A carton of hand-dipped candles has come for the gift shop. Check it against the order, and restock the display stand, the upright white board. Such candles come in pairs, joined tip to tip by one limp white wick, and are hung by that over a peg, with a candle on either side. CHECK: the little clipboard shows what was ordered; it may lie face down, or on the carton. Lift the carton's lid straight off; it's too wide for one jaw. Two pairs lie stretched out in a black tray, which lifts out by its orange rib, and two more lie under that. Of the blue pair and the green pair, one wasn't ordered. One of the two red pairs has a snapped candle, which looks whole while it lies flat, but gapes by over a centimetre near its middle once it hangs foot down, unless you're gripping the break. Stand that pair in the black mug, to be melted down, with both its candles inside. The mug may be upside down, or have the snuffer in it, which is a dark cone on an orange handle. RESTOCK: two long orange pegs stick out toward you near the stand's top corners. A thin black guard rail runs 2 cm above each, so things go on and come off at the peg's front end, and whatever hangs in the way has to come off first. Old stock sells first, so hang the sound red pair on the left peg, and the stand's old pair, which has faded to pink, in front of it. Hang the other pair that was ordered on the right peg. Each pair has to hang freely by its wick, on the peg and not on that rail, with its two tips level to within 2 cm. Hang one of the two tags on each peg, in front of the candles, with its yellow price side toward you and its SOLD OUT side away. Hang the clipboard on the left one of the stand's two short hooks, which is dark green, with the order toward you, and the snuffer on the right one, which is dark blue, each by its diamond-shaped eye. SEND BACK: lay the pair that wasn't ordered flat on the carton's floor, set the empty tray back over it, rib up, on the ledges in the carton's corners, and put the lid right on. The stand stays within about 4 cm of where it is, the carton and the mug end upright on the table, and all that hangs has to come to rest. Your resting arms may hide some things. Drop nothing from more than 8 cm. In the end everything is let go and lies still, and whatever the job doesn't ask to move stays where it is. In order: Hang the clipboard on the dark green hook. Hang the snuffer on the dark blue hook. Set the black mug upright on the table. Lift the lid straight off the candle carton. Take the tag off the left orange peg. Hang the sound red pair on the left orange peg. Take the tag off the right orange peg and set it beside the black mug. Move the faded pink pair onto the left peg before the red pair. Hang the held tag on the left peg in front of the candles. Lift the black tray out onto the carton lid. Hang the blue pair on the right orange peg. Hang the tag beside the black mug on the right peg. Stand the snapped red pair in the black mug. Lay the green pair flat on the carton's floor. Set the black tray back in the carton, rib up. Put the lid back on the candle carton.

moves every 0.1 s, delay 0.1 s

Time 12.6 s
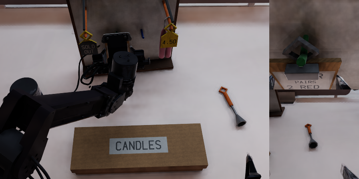C555 R573654310496525597600503504090 L484653398490525596599498511071

L501506499
L500504500
L500503500
hold
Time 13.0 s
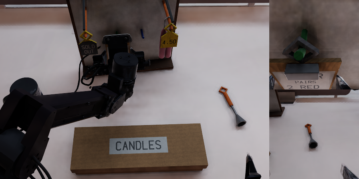C555 R573654310496525597600503504090 L485655397490526596599498510071

hold
hold
R500502506496500500460 L500500500500500500516
R499504512492500499460 L500500500500500500516
R498501526486499498460 L500499496500500500513
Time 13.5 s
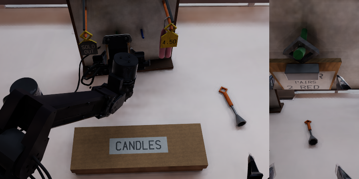C555 R573656310496529596600503503076 L485655397490526596599499510072

R497500538481498497476 L501498493
R496503550474497496489 L501494483
R495508555468496495500 L503488475
R495513556464495494500 L499483470
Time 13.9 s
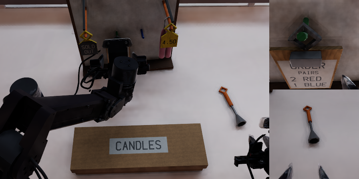C555 R572659326495560580600502505033 L485656393490528596600500510086

R496518551462495494500 L493484469502501499500
R496520547461494494500 L481482468501503499500
R496519544460494495500 L472480467501505499500
R496517537462493496500 L464476461502508499500
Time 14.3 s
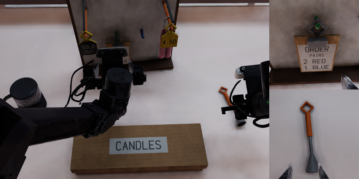C555 R571663348496587549599498510033 L482652382493528596600500508086

R496515528464494496500 L460475456502509499500
R497511515472495497500 L460474454502510499500
R498507505479496498500 L460474454501511500500
R499501497487497499500 L460476454501511500500
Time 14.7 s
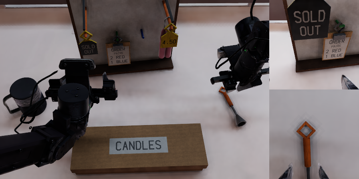C555 R569670366499600508598500518033 L464642363504527596600499496086

R500499492493499499500 L460480452500511501500
R500498492496499499500 L461483451499511502500
R499498495 L461484451498511502500
R499498496 L465487456498511502500
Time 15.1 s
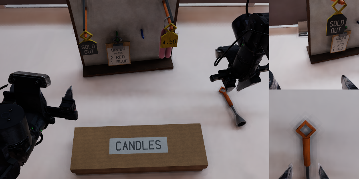C555 R569670366500600501598500519033 L447631345515524596599499484086

R499499495 L472493461497510502500
R499499497 L482499471496508502500
R499499498 L489501479497507501500
L497503490497505500500
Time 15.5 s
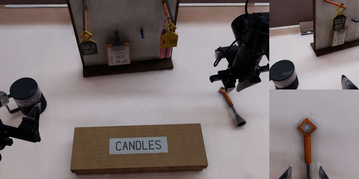C555 R569670365500600500598500520033 L435626332523525594597500476086

L501502496498503500500
L502502499
hold
hold
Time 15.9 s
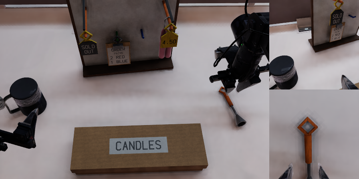C555 R569670365500600499598500520033 L434627330526527593596500473086

hold
hold
hold
hold
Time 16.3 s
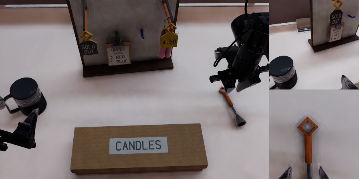C555 R569670365500600499598500520033 L435627330526527593596500473086

R500504500
R500508499
R501513500
R501516502
R501515503
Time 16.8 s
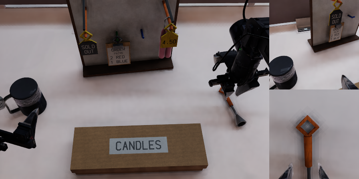C555 R569674363500600498598500520033 L435627330527527593596500472086

R501514503
R501512504
R501511504
R501509504
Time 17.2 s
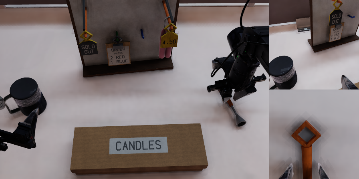C555 R569679363500600498598500520033 L435627330527527593596500472086

R501507502
R501504502
R501503502
R501501502
